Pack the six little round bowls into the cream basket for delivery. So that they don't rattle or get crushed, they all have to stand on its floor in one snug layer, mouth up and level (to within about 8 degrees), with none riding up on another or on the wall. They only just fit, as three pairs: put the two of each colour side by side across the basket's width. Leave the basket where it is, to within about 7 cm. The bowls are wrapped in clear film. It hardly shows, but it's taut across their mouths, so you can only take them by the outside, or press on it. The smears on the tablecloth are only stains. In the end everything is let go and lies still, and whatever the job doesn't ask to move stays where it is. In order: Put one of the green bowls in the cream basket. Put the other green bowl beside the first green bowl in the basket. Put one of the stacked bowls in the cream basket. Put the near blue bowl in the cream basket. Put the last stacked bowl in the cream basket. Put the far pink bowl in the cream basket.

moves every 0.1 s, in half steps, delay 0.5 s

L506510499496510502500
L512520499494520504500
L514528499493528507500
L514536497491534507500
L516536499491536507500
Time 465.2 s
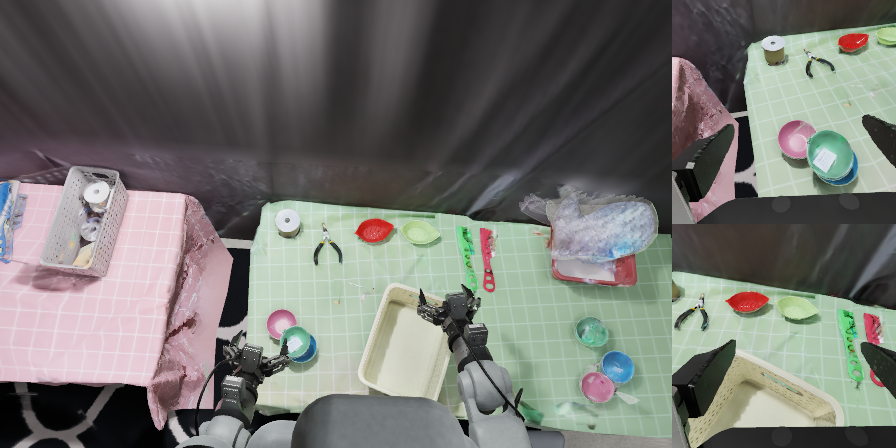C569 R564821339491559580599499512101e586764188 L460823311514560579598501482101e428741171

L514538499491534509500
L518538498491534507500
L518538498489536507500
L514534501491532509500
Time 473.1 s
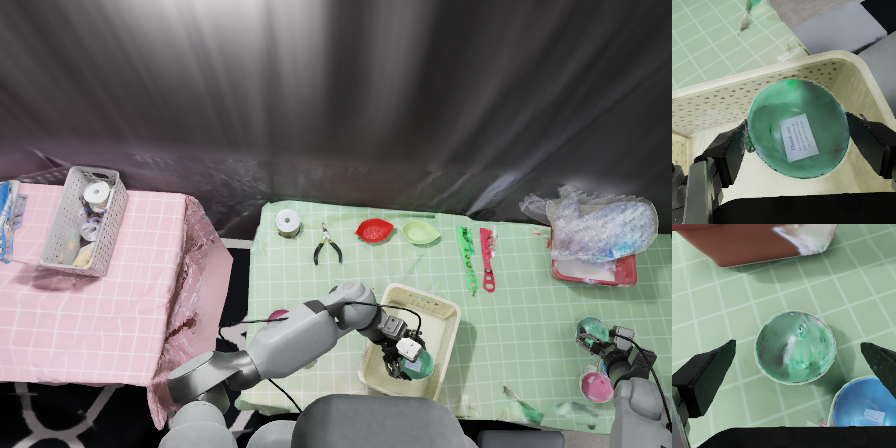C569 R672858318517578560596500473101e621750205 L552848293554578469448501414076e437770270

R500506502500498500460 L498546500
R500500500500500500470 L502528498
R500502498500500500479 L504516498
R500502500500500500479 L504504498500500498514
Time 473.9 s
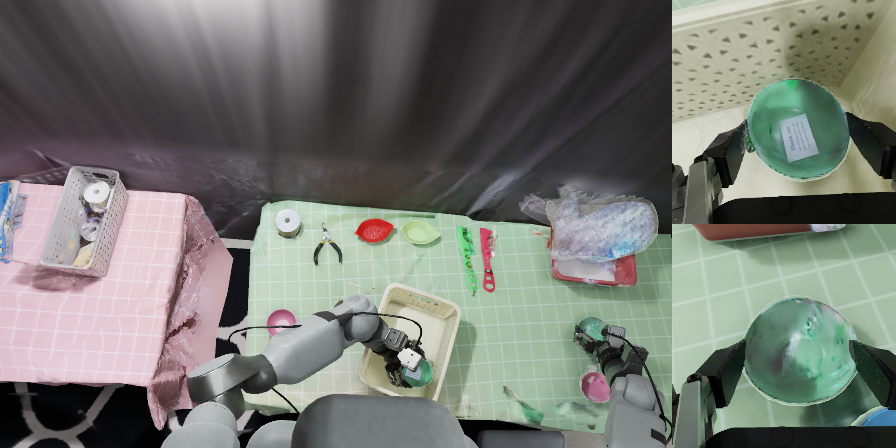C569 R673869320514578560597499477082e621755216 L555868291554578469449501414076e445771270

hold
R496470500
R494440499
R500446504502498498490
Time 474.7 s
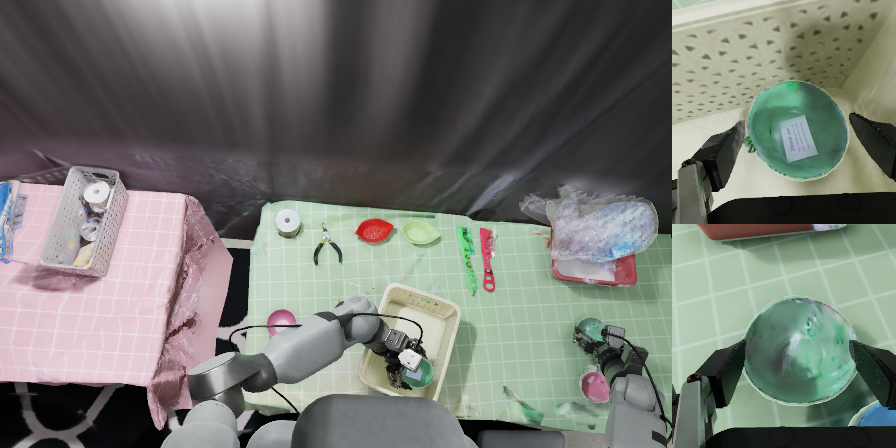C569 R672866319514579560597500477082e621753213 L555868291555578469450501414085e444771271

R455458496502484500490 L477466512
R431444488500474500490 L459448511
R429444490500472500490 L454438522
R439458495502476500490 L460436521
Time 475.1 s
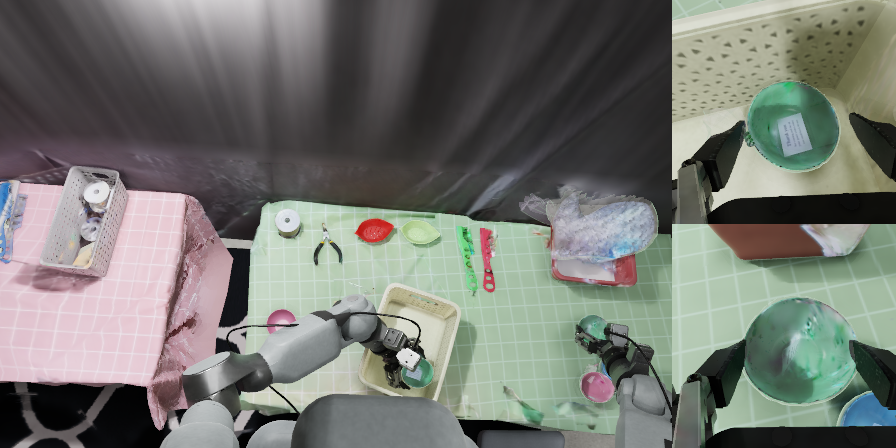C569 R667856319510579561599499485082e624747205 L554865291555578469450501413085e442770271

R459476493500484500490 L473454514500498498500
R455480492500480500490 L469460515500496496516
R441476493500474500490 L457458516500496498516
R433482490500470500490 L450468520500496498512
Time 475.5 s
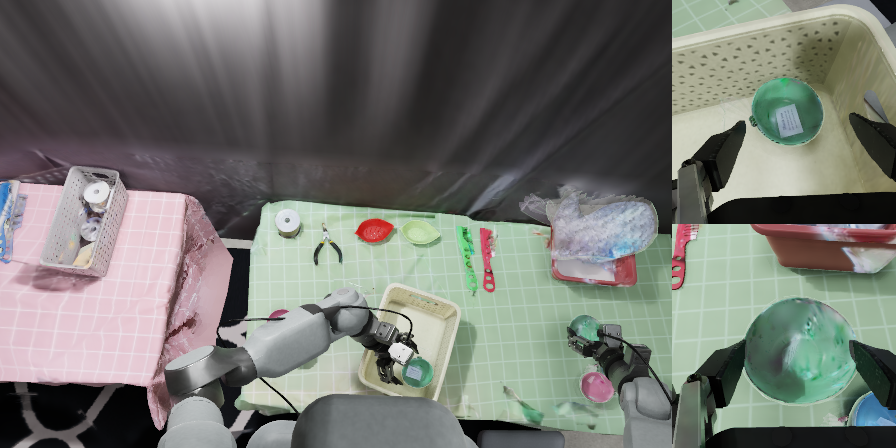C569 R658848317503579561600499497082e627740199 L548858292554578469450500413085e435768273

R429488490502468500490 L455476518500496496500
R429496486500468500490 L451488518500496498500
R424502484498466500490 L449496516500496498500
R427502488500466500490 L451502518500494498500
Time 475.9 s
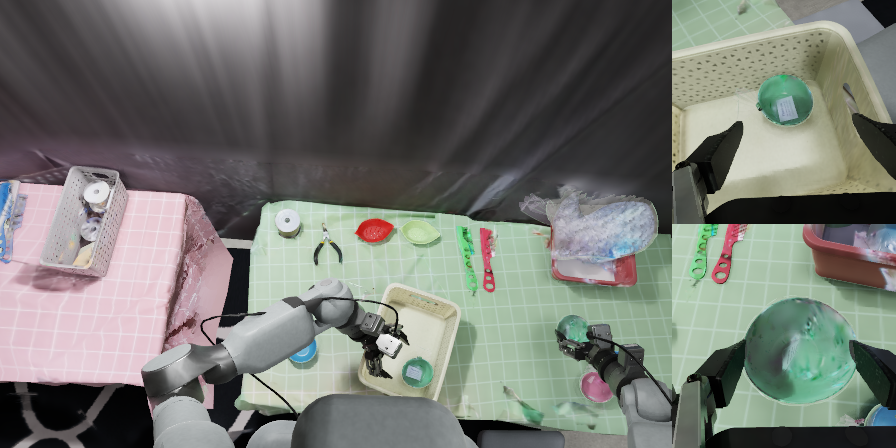C569 R646842315492579561599499514082e631733196 L540847296556577470452501413093e425764273

R427502488500466502490e507496513 L449506518498494498500
R427500488500466502490 L449506518498494498500
R429498492500468500490 L448510520
R429500490500468500490 L447510518500494498500
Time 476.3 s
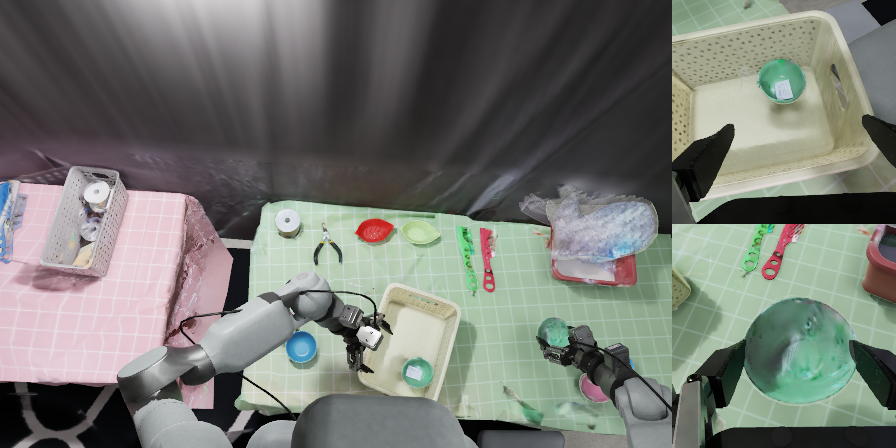C569 R634839313480579559594499533082e633728196 L531843300558576471454501411100e417761271

R427500490500466500490 L447510518500494498500
R427500490500466500490 L445512519498494498500
R427496492502468502490 L450508520498494498500
R427498490502468502490 L446510521498494500500
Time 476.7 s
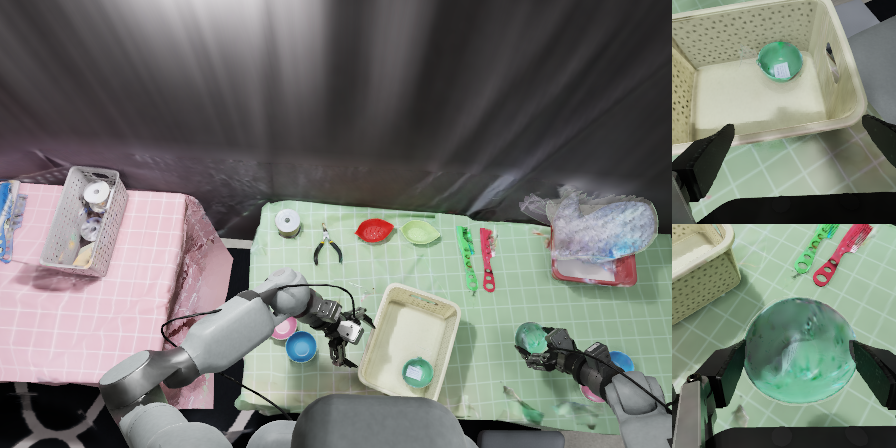C569 R617840310465579550581500558082e636727200 L520844304561575473457502410100e410758268

R427500488500466500490 L447510518498494500500
R427498492500466500490 L447512518500494498500e487496483
R427496494502466502490 L445512517e487496483
R427498492502468502490 L445512517498494498500
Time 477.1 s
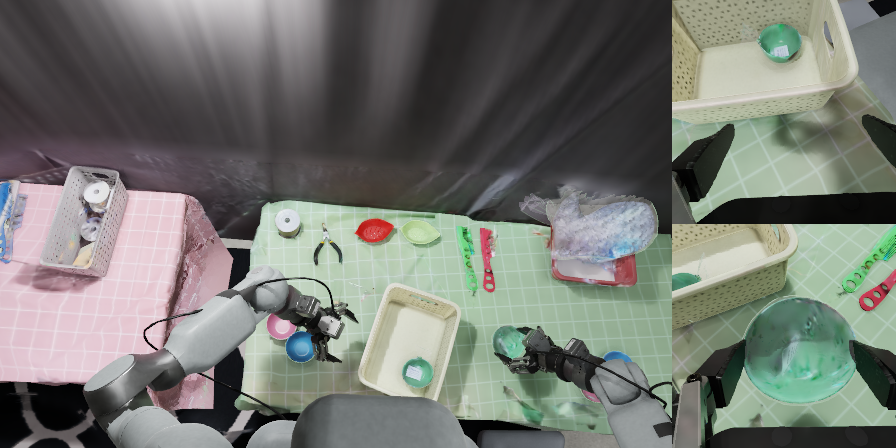C569 R602840307454579540565499576082e637727205 L510845307563573475461502408100e405755266

R425500490500468502490 L448510520498492498500
R425498490500466502490 L445512519498494500500
R425496494502466502490 L445510519498494500500
R425496492502468500490 L446510521500494498500
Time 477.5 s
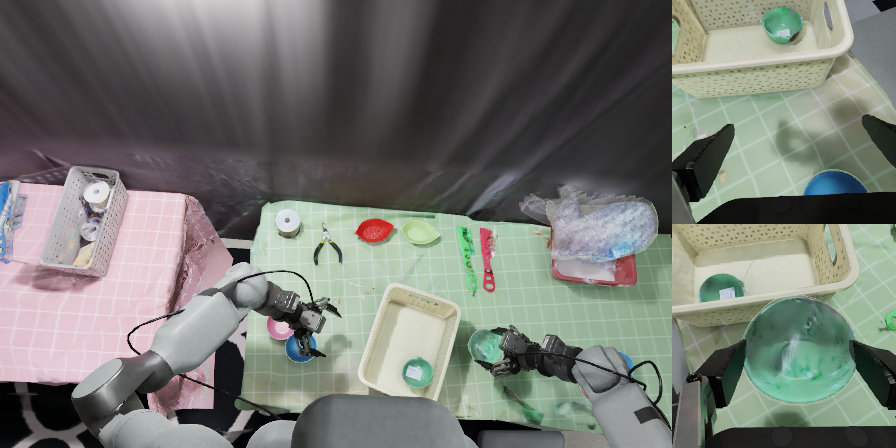C569 R588841304445579528545499589082e638730210 L500847311565572477464502407100e402753264

R425498492500468500490 L446510521500494498500
R427498490500468502490 L445510519498494500500
R427498492502468502490 L445510519498494500500
R429498490500466502490 L446510521500494498500
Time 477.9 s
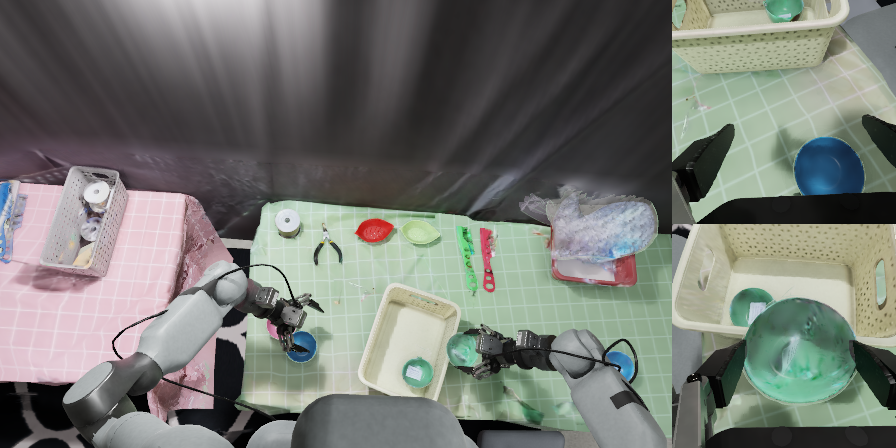C569 R576841301441579515525500597082e636735215 L491848314567571478467502406100e400752263

R425496492500466502490 L446510521500494498500
R458498500502482500490 L465506513
R464500497500484500490 L469504515
R461502491500480500490 L469504513500498498500
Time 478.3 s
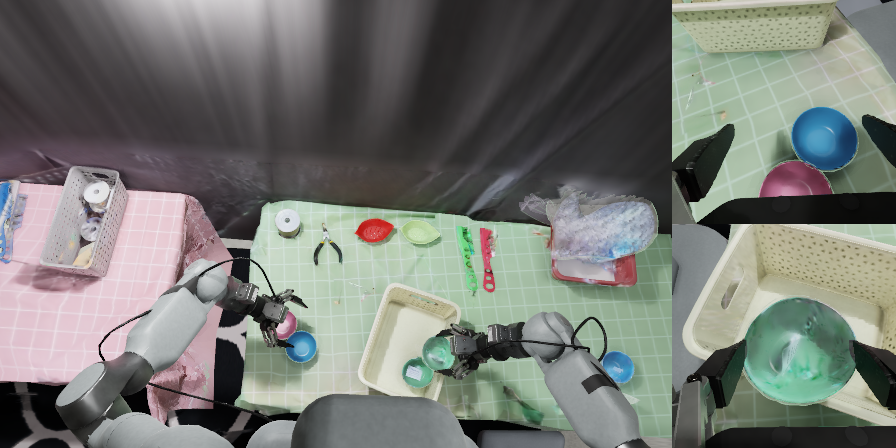C569 R561841299439579501502500600082e632742223 L481850317568570480471501404100e398750262

R453498496500480502490 L467506515
R478500496500488500490e501498532 L481504508498496500500
R482500500500490500490e504492530 L487502509
R484504495500488498490 L487502507
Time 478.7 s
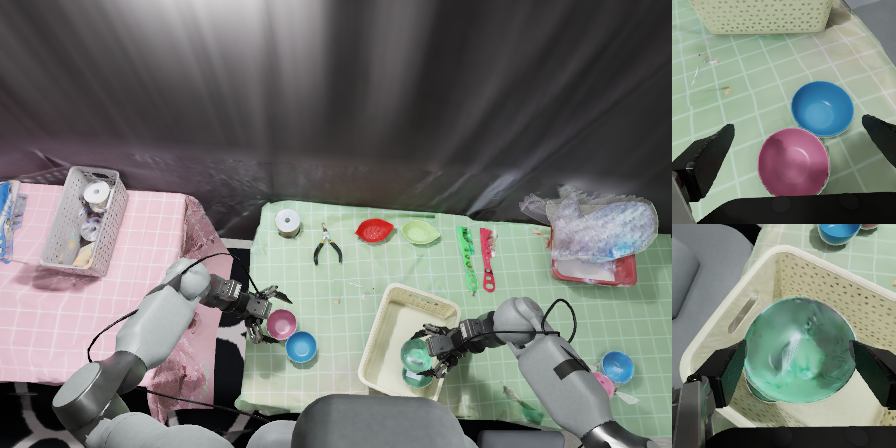C569 R548841297439578489481499598082e627749230 L471852320570569482474501403100e397750262

R478502496500490500490 L485502507
R484500495500492500490 L489502507500498498500
R488502497500492500490e504492524 L491502507
R486500499500492500490e504490528 L490502505e497492508
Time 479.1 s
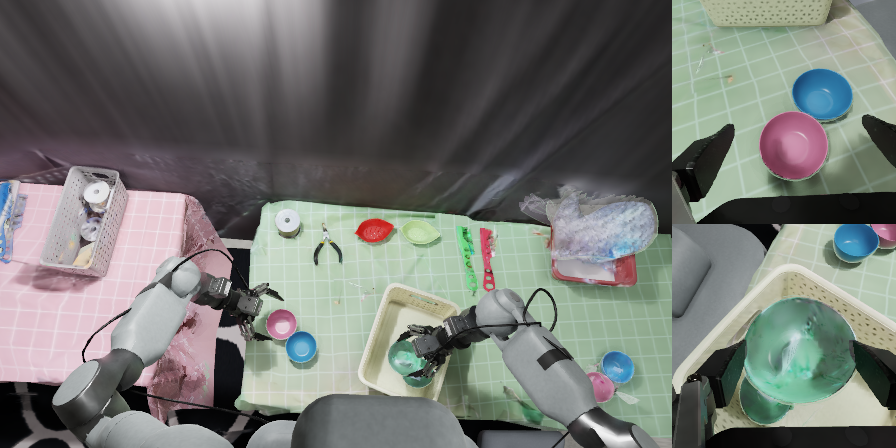C569 R541841295440578482470499595082e625752236 L466852322571569483475501403100e397749263

R490502499500492500490 L493500507e495490508
R490502497500494500490 L486504503
R494502497 L490504501
Re507490511 L496502500
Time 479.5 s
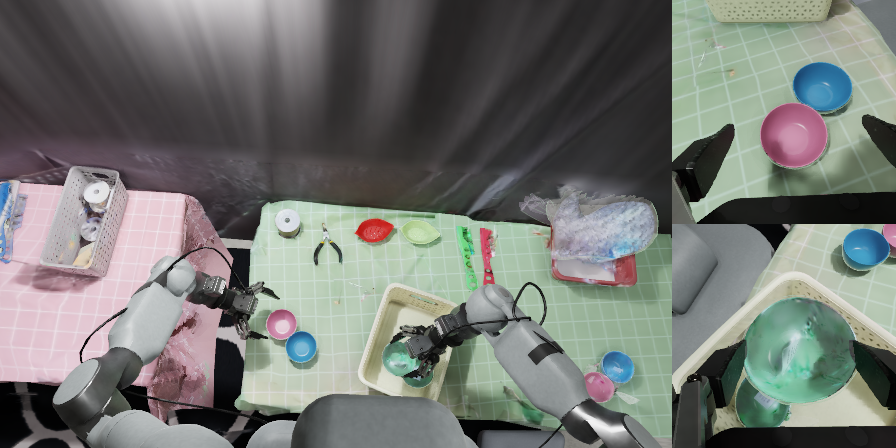C569 R537841295443579477463500593082e623753241 L463853323571568483477501403100e397749264

Re507490509
R504502500
hold
hold
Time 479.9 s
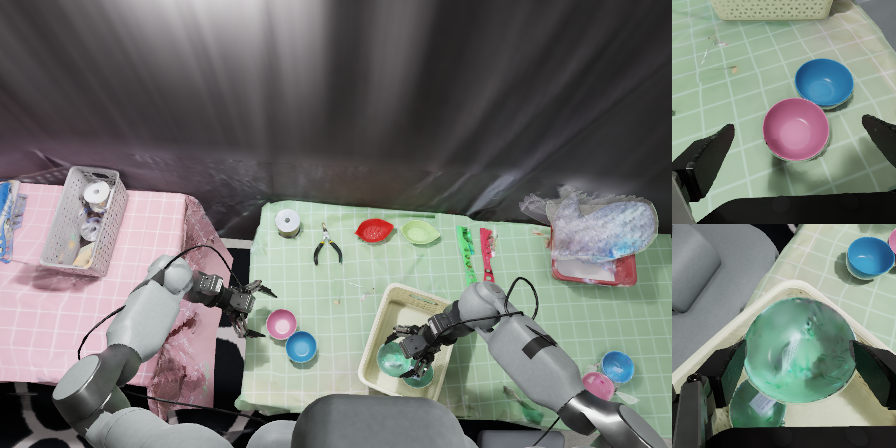C569 R534841294444579475458499591082e623752244 L461853325571568484477501403100e397748265

hold
hold
R498516498 L506514498
R496530496 L512526495500498500500
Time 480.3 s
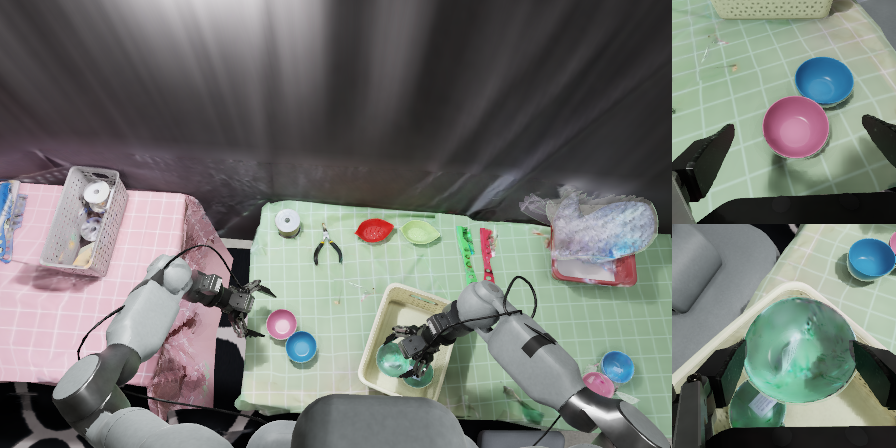C569 R534841294444579474458499591082e623752246 L461853325571568484477501403100e397748265

R489546491 L517542493
R487554489 L519550490
R489558487 L519552492
R493560491 L518550495
R495560492e481516510 L512540497
R498560494 L508530497
R500552498 L502516500500500500460
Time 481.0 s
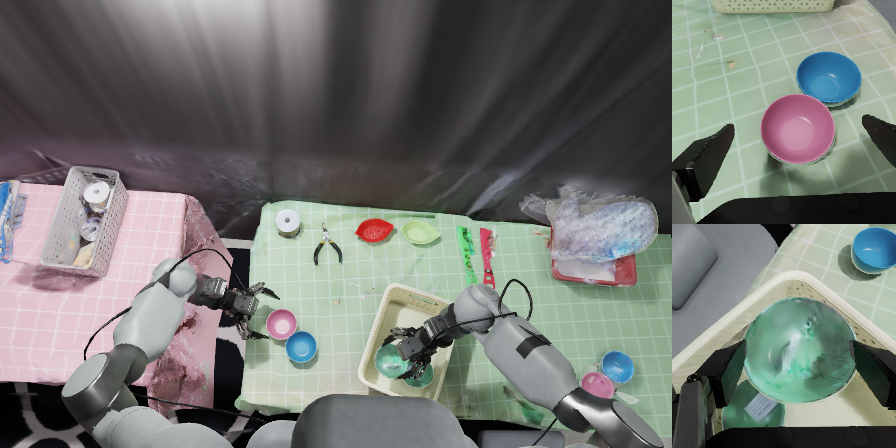C569 R533848294444579475458499591082e621754246 L464859324572568484477501403100e400751266

R500544500 L500506500500500500460
R498526500 L498502502500498500469
R494512499 L498500500500500500480
R494504501500500502514 L498500500500500500480
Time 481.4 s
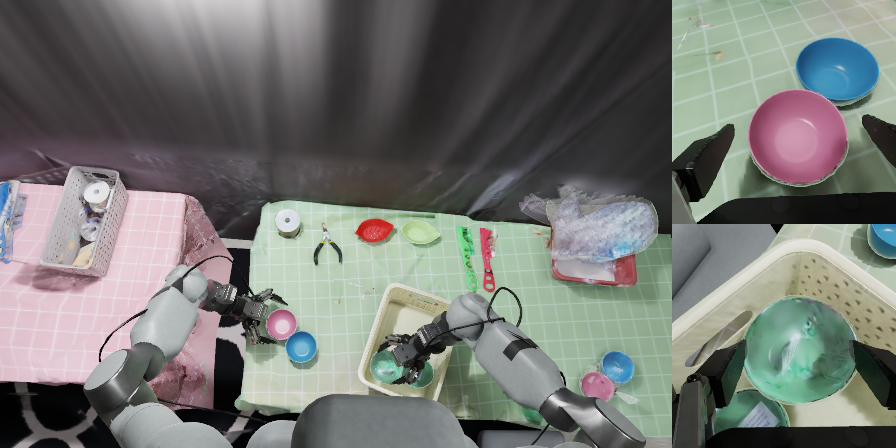C569 R531859292443579475458499591082e617757247 L467867323572568484477501403100e406755269

R496500498500500502508 L498500500500500500480
R498500500500502500506
hold
hold
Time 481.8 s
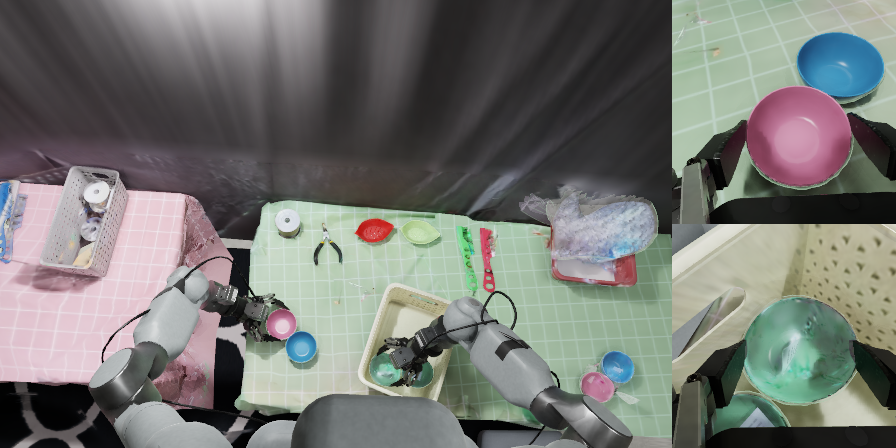C569 R532867291444579474458500591082e614760248 L468869323572568484477501403081e408756269

hold
L500486500
L500470500
R508476505 L506452501
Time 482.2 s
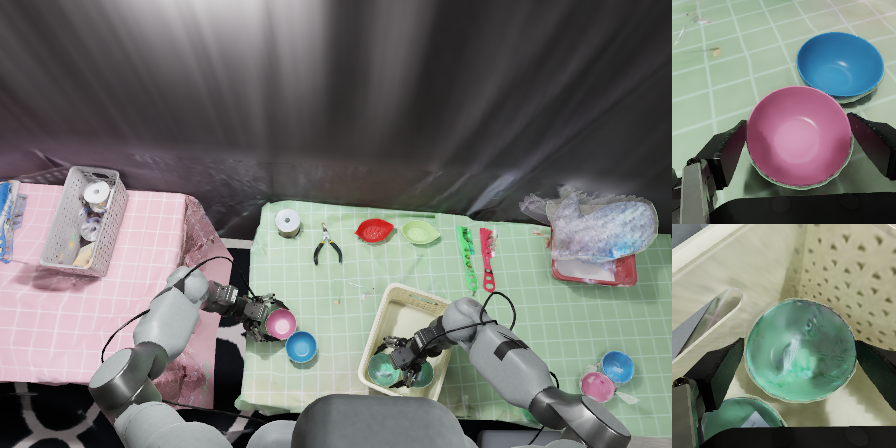C569 R531868291444579475459500591090e613760248 L468869323572568484478501403081e408756269

R519454508 L514442499502498500490
R535444509 L526448496
R541442507 L534458493502498498490
R544442502 L538464495500496498490
R544444500502508500511 L536466493500496498490
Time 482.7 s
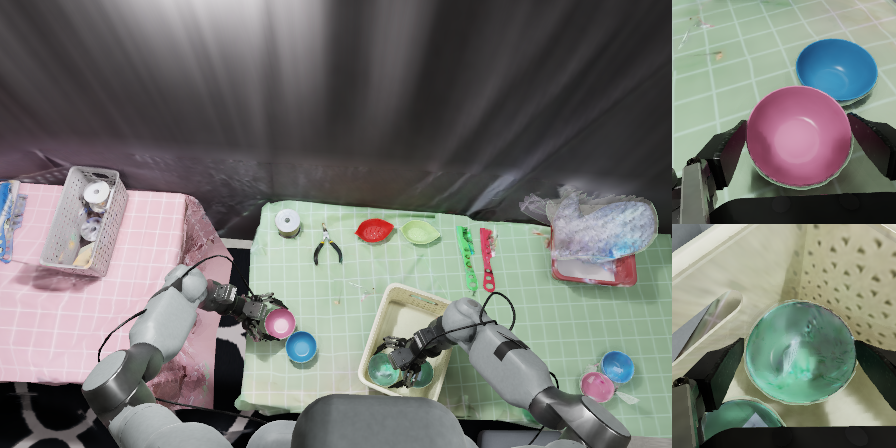C569 R531867291443578475459500591090e614760248 L467865323571568484478500402081e405754268

R546446500502516502511 L538466495502496498490
R546448498500518502508 L538470493500496500490
R552458498502524500500 L544464492500494500490e490500477
R556468499502528500500 L549458492502494498490e490500475
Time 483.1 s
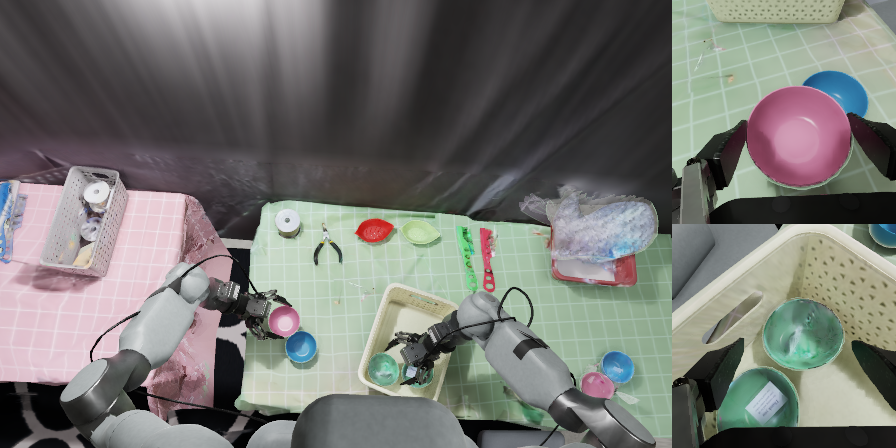C569 R537858292443578475459500591090e620755246 L471857322572568486480501402081e399751264

R566482493500530500500 L547462492502494498490
R566490496502534502500 L542470493502494498490
R570500494502534502500 L540474493500494498490
R570506492500534500500 L540478493
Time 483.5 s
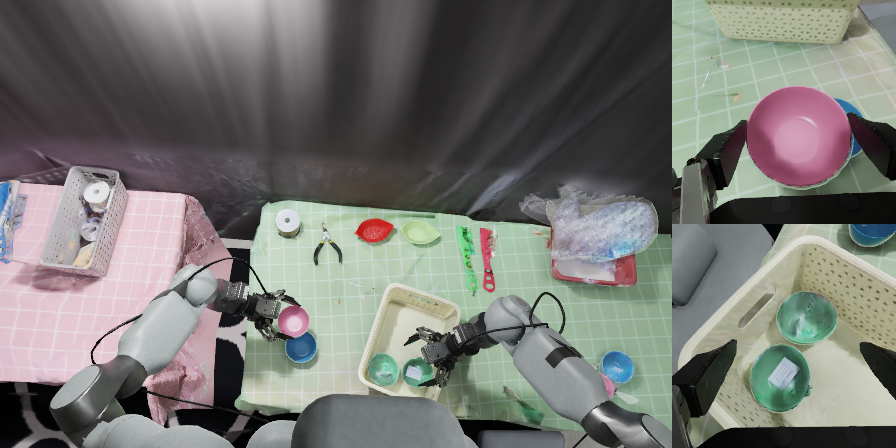C569 R548846293440578483471499596100e631744238 L478850321572569489484500401081e396749260

R570508492500534500500 L542480495502496498490
R572510492500534500500 L544482494502494498490
R574512492500534500500 L545486488500494500490
R574510492500534500500 L545486490500492500490
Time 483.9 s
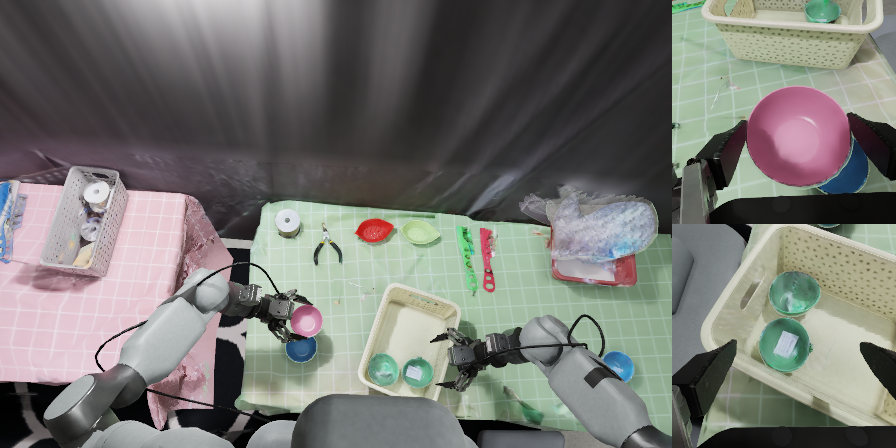C569 R561842293437577499495497600100e639732229 L487844320573568493489501401081e394749256

R574510492500534500500 L547488490500494498490
R574512492500534500500 L545490490500494498490
R574512492500534500500 L546494492502492498490
R574510492500534500500 L545496490502494498490
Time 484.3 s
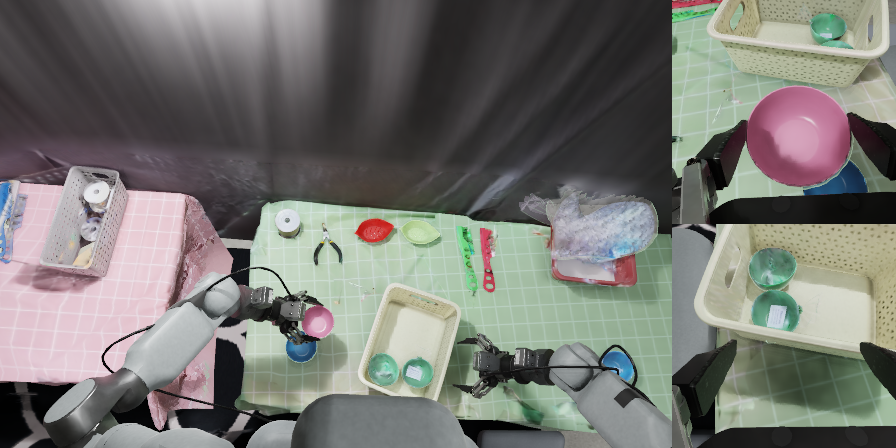C569 R574842293438576517520495598100e643721222 L494841319573568496494501400081e395750255

R574510492500534500500 L547498488500494500490
R574512492500534502500e501486488 L547498490500492500490
R572512492500534502500e499490486 L547498486500494498490
R574510494502534500500 L545500486500494498490
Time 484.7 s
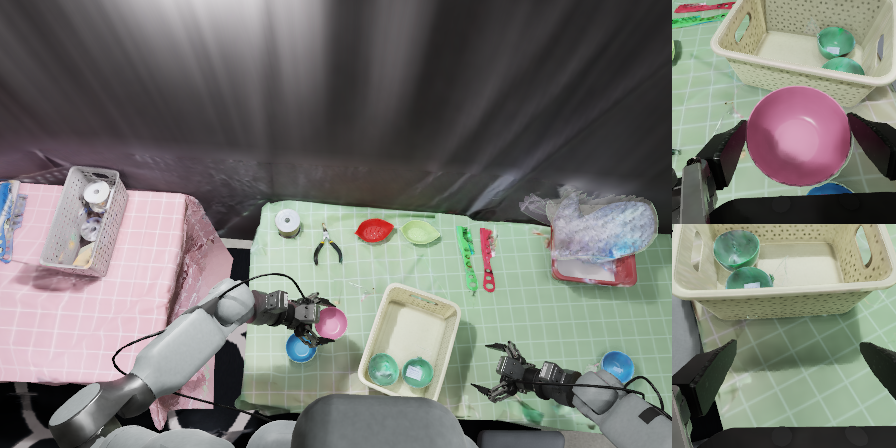C569 R587844293442575531542495591100e646713220 L501840318573568499499501400081e396752254

R572508492502534500500 L545498488500492500490
R574510494500534500500 L547498488500494500490
R572510494500534500500 L547498488500494498490
R572508496502534500500 L545498488500492498490e527524482
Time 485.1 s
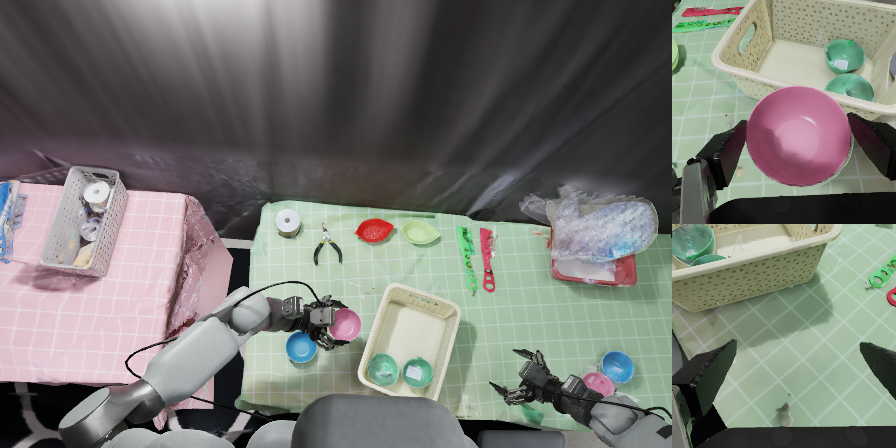C569 R601845293451574546564495577100e647708219 L510840317573568504505501400081e399755252

R570508494502534502500 L545500486498494498490e529524482
R570510494500534502500 L545496490500492498490
R572508496500534500500 L542496496502492500490
R572506498502534500500e492512475 L545498490500494498490
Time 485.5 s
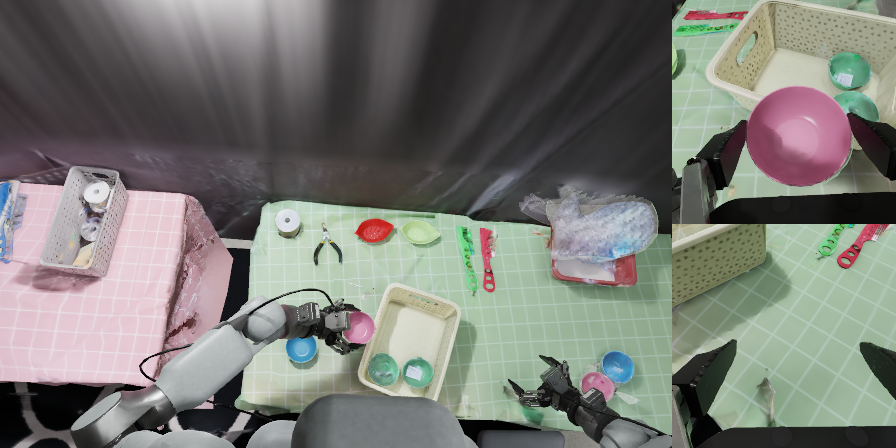C569 R617846293466573559583495555100e647707217 L519840316572568509511502401081e403759250

R570508496502534502500e491516469 L547498490500492498490
R572508494502536502500 L543500488500492500490
R574506496502534500500 L545498486498494500490
R570508496502534500500 L545498488500494498490
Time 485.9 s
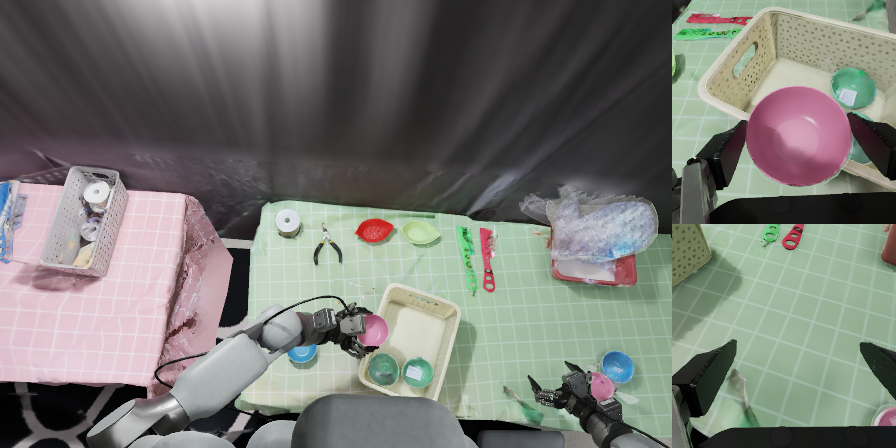C569 R632848293481572567595495532100e646707215 L527841314572568513516501401081e408763247

R572508498502534500500 L545498490500492498490
R570508498502534502500 L543502486498492500490
R572506500502536502500 L545498488500494500490
R572504500502536502500e486524473 L545500488500494500490
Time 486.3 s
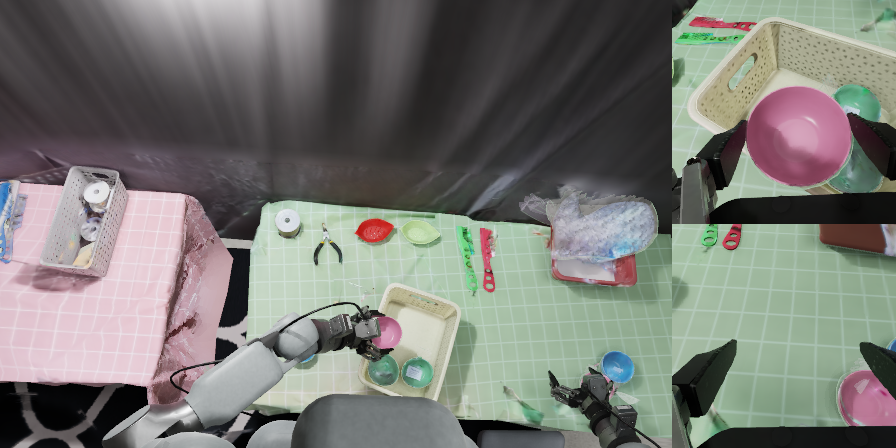C569 R646849293498571571600496506100e645710211 L536841313571568517522501402081e414767245

R564502501502532502500e486524475 L539502489500494500490
R558502499502528500500 L533502489500494498490
R546502500502520500500 L525502492
R524500502502512500500 L515500493
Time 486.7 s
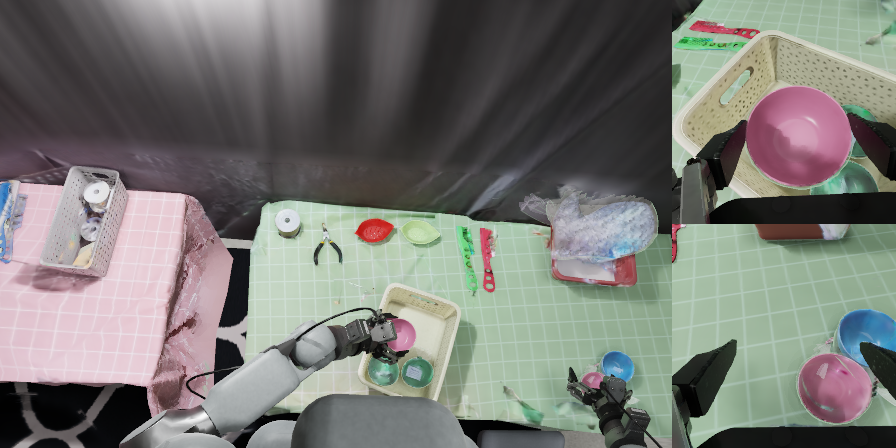C569 R661851292516570570598497481100e643713208 L544841312570568521528501404081e420771243

R522500502500510500500 L514500497500498502490
R522502502500512500500 L514500497500496502490
R524500504502510500500 L517498493
R518502500502508502500 L512500495
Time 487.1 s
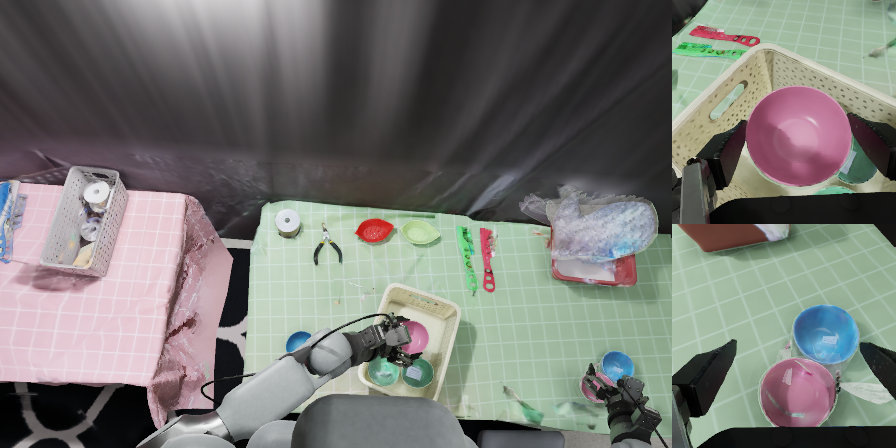C569 R673852292530570565592499460100e641717204 L552841310570568524532501405081e426773241

R518502498500508500500 L510500497500498500490
R516502501500508500500 L510500497
R516500503502508500500 L512500495
R516500501502508500500 L510500497500498500490
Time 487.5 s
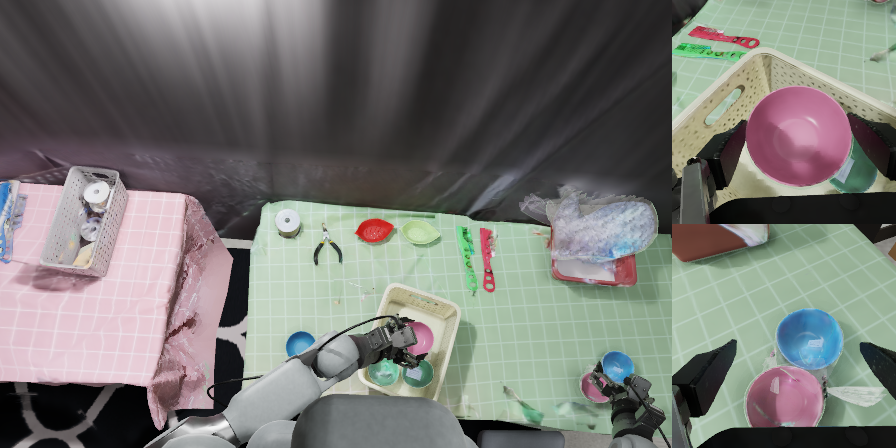C569 R678852292535569563588499453100e640718204 L554841310569568525534501406081e429774240

R510500501 L506500498
R504500502 L504500496e495498506
Le493498509
hold
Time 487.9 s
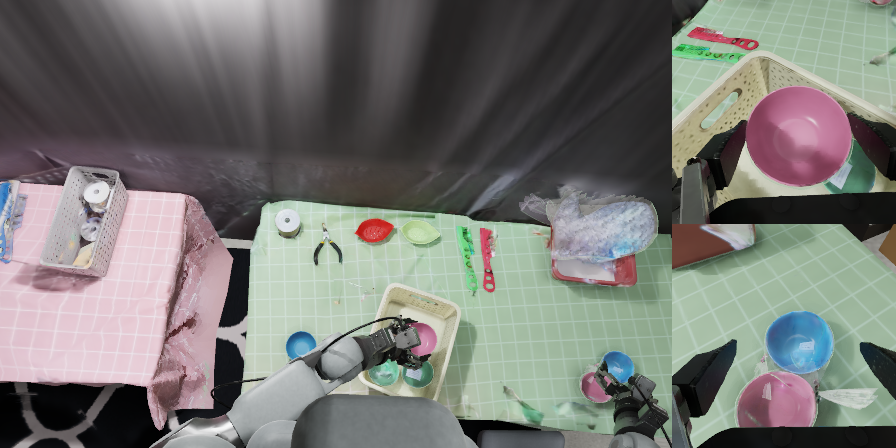C569 R681852292538569561585499448100e640720203 L556841310568568526534501406081e430775240

hold
hold
hold
hold
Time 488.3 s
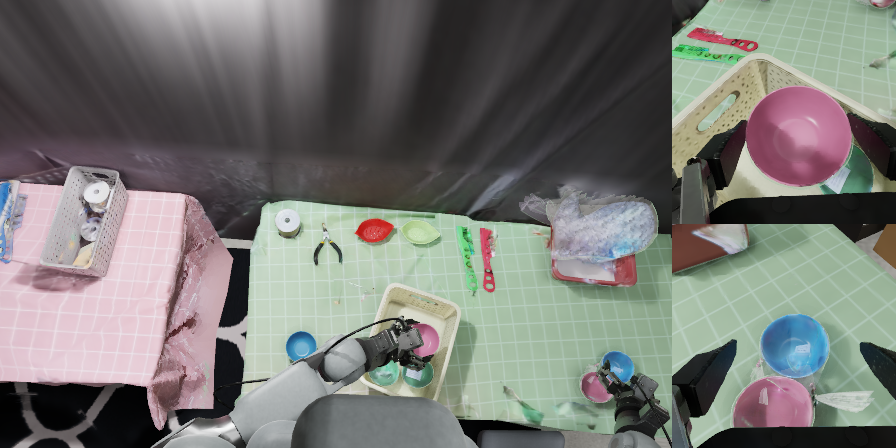C569 R682852292540569561584500446100e639721203 L557841309568568527535501406081e431775240

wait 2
R504514506 L506514503
R507528511 L513528507
R509542515 L519546510
R513550517 L523554512
R515550517 L519562510
R515548517 L517564509
R511538513 L509566507
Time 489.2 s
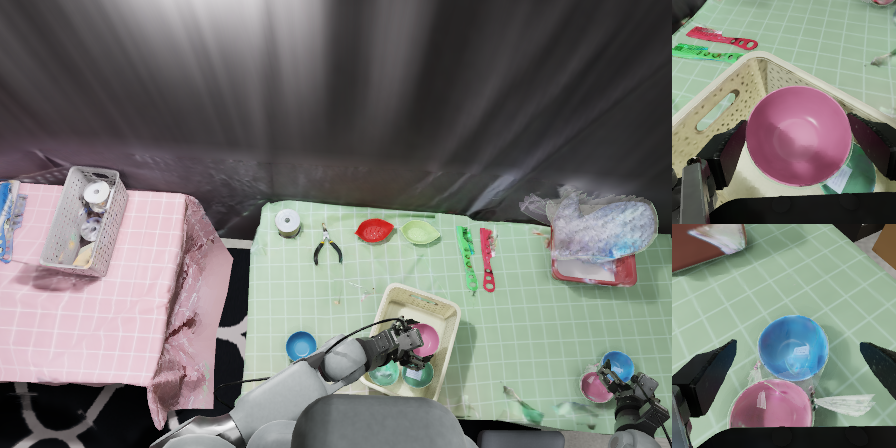C569 R683853293540569560584499445100e639722203 L557842309568568527535501406081e431775241

R509530509 L504566504e518502525
R506516505498500500460 L500558500e512500525
R502506500498500500460 L500550498
R500500500500498500470 L499526488
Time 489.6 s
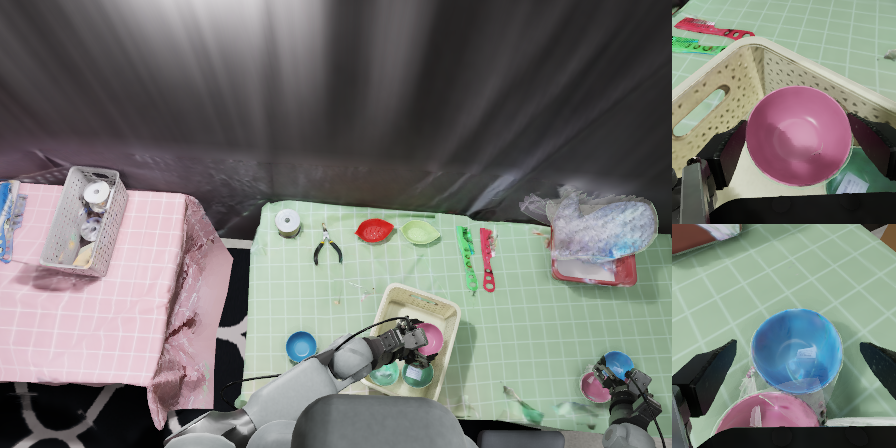C569 R685862296540569561584500445100e634733205 L562852312569568527535501406081e437776243

R500500498500498500480 L494510480
R500500500500498500480 L493502468
R498500500500500500480 L491500463
R496470500 L493498466e477496494
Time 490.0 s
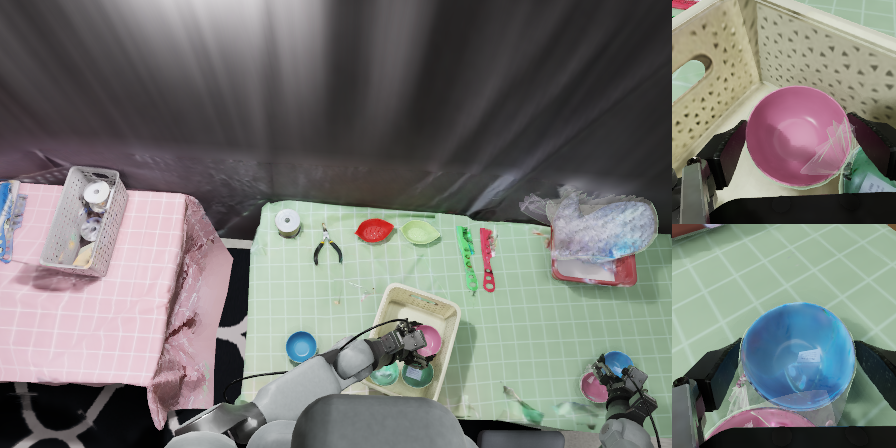C569 R687869298540569560583500445085e631741209 L563865313568568527535501406081e441777247

R492440501 L496498476e480496502
R494448504 L501498488
R469458511502492500490 L504496496500500498514
R453456508500492500490 L502498498500498498508
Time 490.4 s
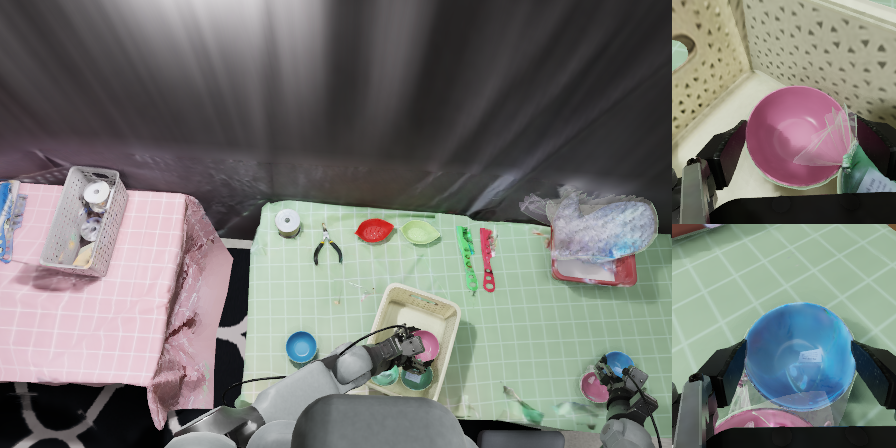C569 R687869298540569560584500445081e631739209 L561867309568568527536501407081e440777246

R447446512500492502490 L502498500500500500506
R461464513500494502490e511466489 Le493498513
R459470509500492502490e507472489 Le493496515
R449464508500492502490
